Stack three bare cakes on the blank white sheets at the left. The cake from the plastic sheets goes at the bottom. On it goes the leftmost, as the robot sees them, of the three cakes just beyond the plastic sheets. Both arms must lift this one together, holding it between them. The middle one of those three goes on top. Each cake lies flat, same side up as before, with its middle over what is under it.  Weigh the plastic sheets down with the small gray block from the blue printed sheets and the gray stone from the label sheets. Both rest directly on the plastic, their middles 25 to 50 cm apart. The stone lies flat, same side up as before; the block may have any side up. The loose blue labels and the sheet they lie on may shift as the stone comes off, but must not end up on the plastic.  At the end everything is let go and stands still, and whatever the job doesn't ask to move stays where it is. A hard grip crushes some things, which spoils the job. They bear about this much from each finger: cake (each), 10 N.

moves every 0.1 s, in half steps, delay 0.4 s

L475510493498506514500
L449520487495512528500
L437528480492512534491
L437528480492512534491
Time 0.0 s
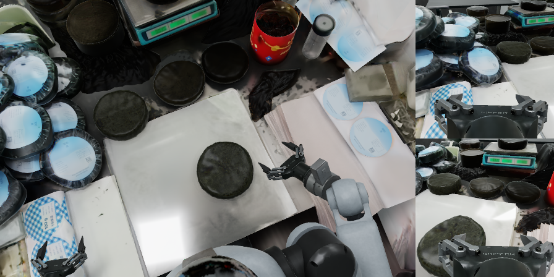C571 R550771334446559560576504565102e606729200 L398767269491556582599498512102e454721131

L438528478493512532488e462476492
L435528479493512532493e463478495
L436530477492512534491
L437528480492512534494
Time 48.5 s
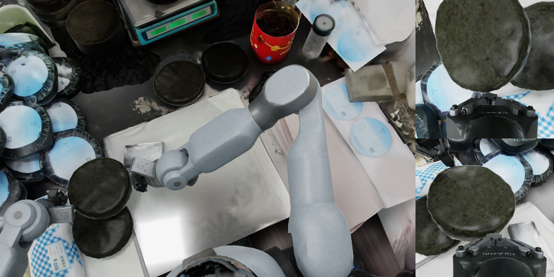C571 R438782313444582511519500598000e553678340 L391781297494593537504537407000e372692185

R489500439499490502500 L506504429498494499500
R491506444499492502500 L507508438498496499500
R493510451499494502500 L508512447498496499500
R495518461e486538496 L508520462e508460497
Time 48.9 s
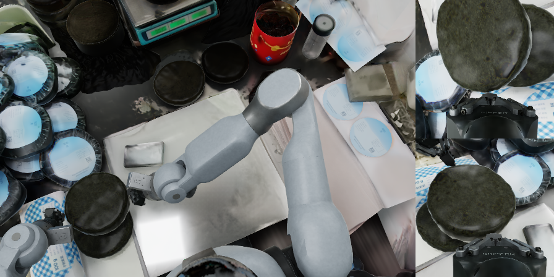C571 R437782302444582507513500599000e549682339 L390781284492593536510537408000e374678176

R496524468e491544496 L508526471e502472505
R496524474 L508524482
R494522482 L507520488
R496518490 L507518494
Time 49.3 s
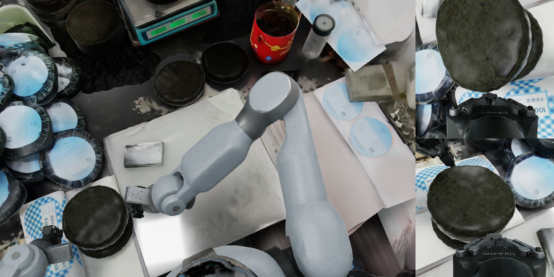C571 R435783293443582505508499600000e544685339 L390783272490593535514536408000e378666171

R497516492 L507518499
R499508497e510524498 L504512500
R502504496e513522499 L500504500
R505502498 L499502497
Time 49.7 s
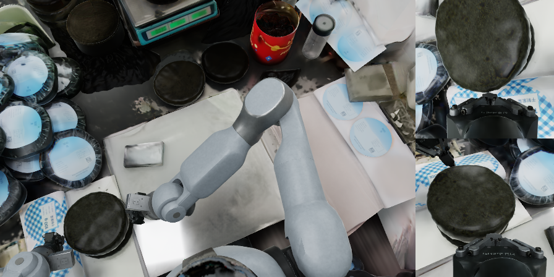C571 R435788289443582505508500600000e543691338 L390787269490593535515536408000e378663172

R509502499 L495502496
R513504501 L490502493
R514504504 L483502493
R513506505 L482502492
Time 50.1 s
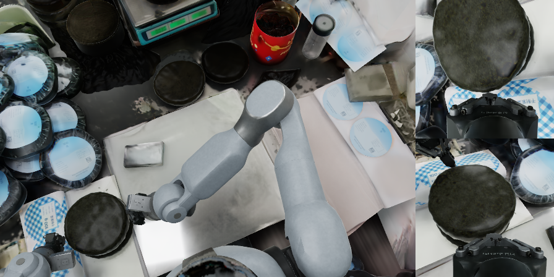C571 R435789289443582505508500600000e544693338 L390789269490593535514536408000e378664172

R509506504 L485502494
R506506502 L490502493
R506506502 L490502493
R506506502 L490502493
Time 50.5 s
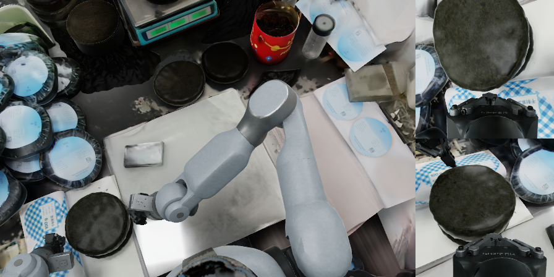C571 R437789289442582504508500600000e546693338 L390789268492593536514536408000e378663172

R506506502 L493500497
R504504502 L494500498
R502502501
hold
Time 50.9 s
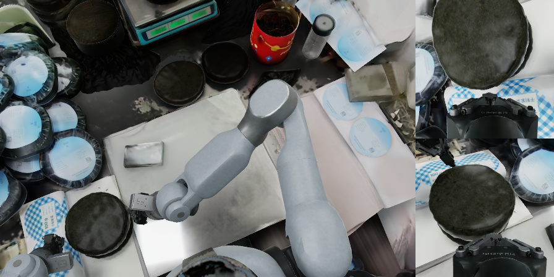C571 R437789289442582504508500600000e546693338 L389789268492593535514536408000e378663171

hold
hold
R501464503 L501464503
R501426503 L501428503
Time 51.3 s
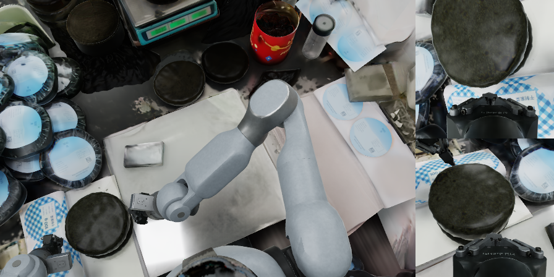C571 R437789290442582504508500600000e547693338 L388789268491593535514536408000e378662171

R500420515501502503500 L509424524510498498500
R507440525501504503500 L518446534515494491500
R516468539501510503500 L525470543522488485500
R519480547501516503500 L525482554527484483500
R524492551501518503500 L531496555526482481500
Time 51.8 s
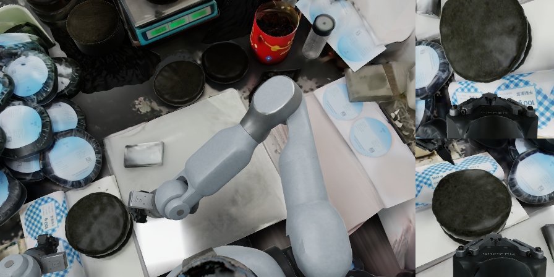C571 R438781290443582504508501600000e548689339 L388780268491593535515536408000e381657169

R524494551500516504500 L531498559528482479500
R525496554500516504500 L527500559528482479500e486524513
R525498554501516503500 L527500559528482481500
R526498552501516503500 L528500557526482481500
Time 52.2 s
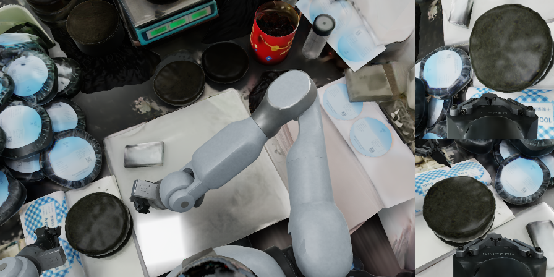C571 R442775298443582510517500599000e555685340 L392775277496587549528548417000e382656167

R525498554501516503500 L530502556526482479500
R527498555501516503500 L527500559528482479500
R527496555501516503500 L527500559528482481500
R526496557501516503500 L528502557519490486500
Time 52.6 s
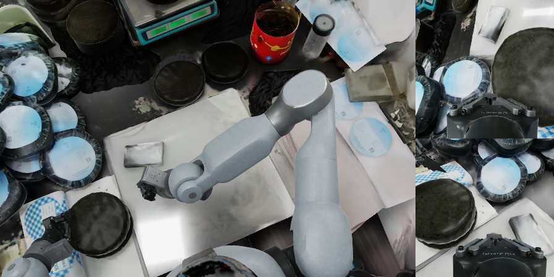C571 R447775309443580516528500596000e564685339 L398774290499575566546559433000e379662170

R527498555501514503500 L530504558512498492500
R528498557501510503500e549508488 L525498565508504501500
R528498557501508503500e549508486 L524494567504508506500
R528500556499510502500 L525494569501510507500
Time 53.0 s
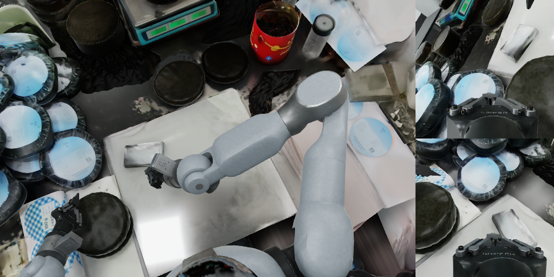C571 R453775321444579524540501592000e573685338 L404774303500560580562563453000e375675175

R529498554499510502500 L524494571503510508500
R528496557502510501500 L524494571503510508500
R529498560504510502500 L523494568501510507500
R528498557501508503500 L523492568501510507500
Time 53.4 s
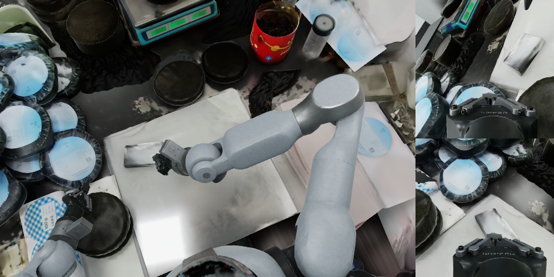C571 R458775331445578528545501589000e581685336 L409774314502558581559565452000e373686180

R530498556501508503500 L521494568501510507500e506562546
R529496560502510501500 L523496568502510505500e510560548
R530498556502510501500 L521498568502510505500
R528496557501508503500e530504487 L521498568501510507500
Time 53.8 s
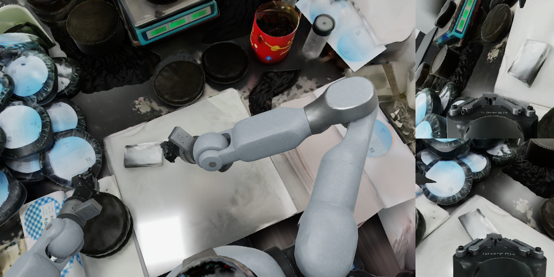C571 R465775343446578532551501586000e589684333 L415774329506558581550569448000e373700191

R530498558501508503500 L521496568501510507500
R530498558502510501500 L524498567501510507500
R530500556502510501500 L523498568501510507500
R528496556501510503500 L524498567501510507500
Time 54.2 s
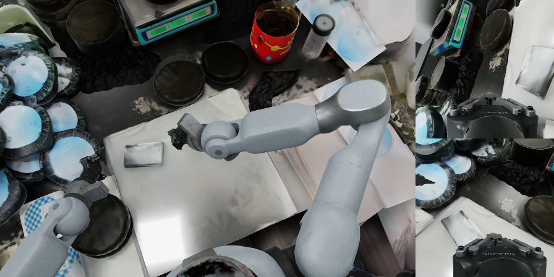C571 R470775353447577535556500583000e594683331 L419774341509557581543571445000e374710200

R529496560501510503500 L521496568501510509500
R527494559501508503500 L523498568501510509500
R529494560502508501500 L525496569501510507500e523526562
R531494561502510501500 L522500566501510507500e525524559
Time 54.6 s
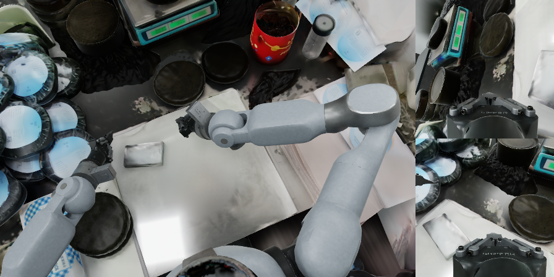C571 R476775363449577539561500579000e599684329 L425774354512558581535574442000e376716212

R529494560503510503500 L521498568501510507500
R530496558503510503500 L519500567499510506500
R530500558502510501500 L522500566501510507500
R527504555502508501500 L518506564501510509500
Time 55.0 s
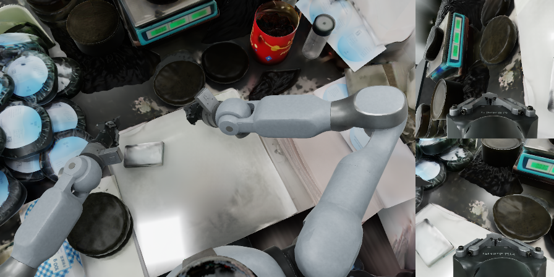C571 R483775375451576542566500575000e602683327 L430774367515558580525576440000e379720225

R527508555501508503500 L522512561499510508500
R528516556501506503500 L519516562500506504500
R529524554500506500500 L518522560501502503500e539518551
R530530552 L515530556e543522547
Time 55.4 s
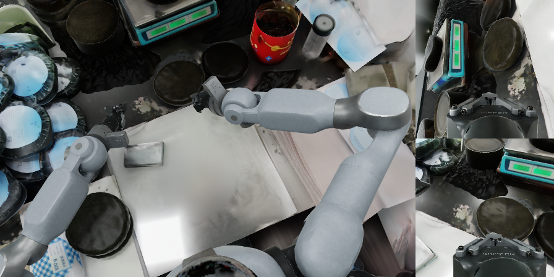C571 R488775386453575547571500571000e603683326 L435774380519558579516577439000e384721237

R525534550e495520502 L517532553
R525540550e492524503 L515540552
R525544550 L515544552
R520540545 L513542547
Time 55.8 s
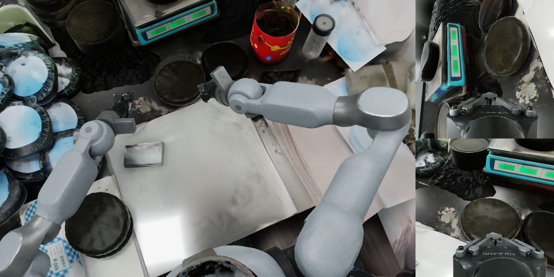C571 R495779397454574549573501568000e603685326 L441779393520559578511578439000e392724250

R520534541 L507536540
R515530530 L506526533
R506516518 L502512520
R503514512 L502510516
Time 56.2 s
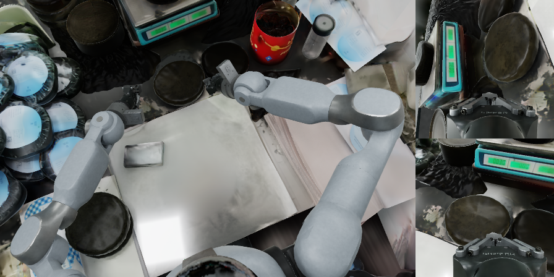C571 R499786406454574549574501568000e602688326 L444786402520559578511578439000e400726257

R501512513 L506510518
R504514515 L510510517
R503512512 L506506516
R501510509 L503504514
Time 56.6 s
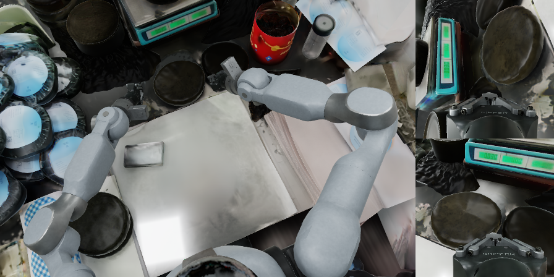C571 R502791411455575549574500567000e600690328 L445791407520559578512578438000e406727262

R501508507 L503504512
R499508506 L504504510
R499508508 L506502511
R498508506 L506502511
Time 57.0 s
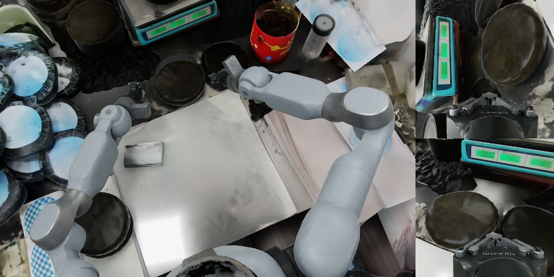C571 R504794414455575549574500567000e598691328 L447794410520559578512578438000e409728265

R497504503e501510498 L505498509
R496502500e502510496 L500496504
R496498500 L503494503
L503494503
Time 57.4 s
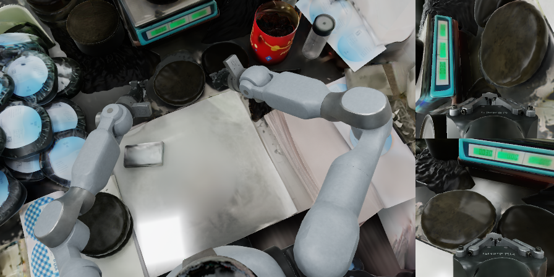C571 R505795415455575549574500567000e598692328 L447796411520559578512578438000e411728266

L503494503
L503494503
L503496503
hold
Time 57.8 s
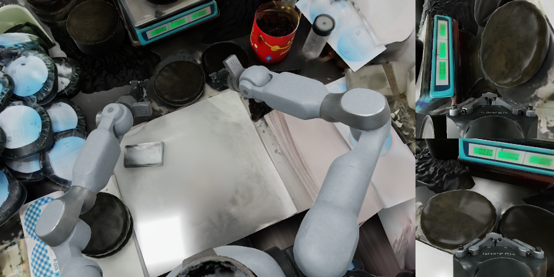C571 R504796415455575549574500568000e597693328 L447796412519559578512578438000e411728267

hold
hold
hold
R500506500 L500504500
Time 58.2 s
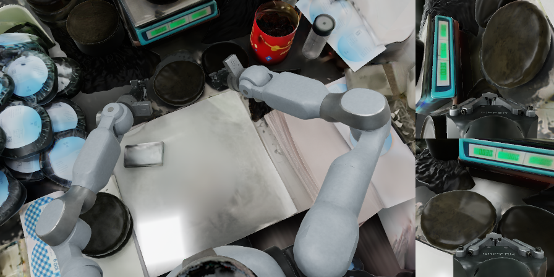C571 R504796416455574549574501568000e597693328 L447795412520559578511578439000e412728267

R498510499 L503510499
R496512498 L503514499
R493508497 L502514496
R494510498 L500514496
R494512498 L501514498
R495514496 L503518497
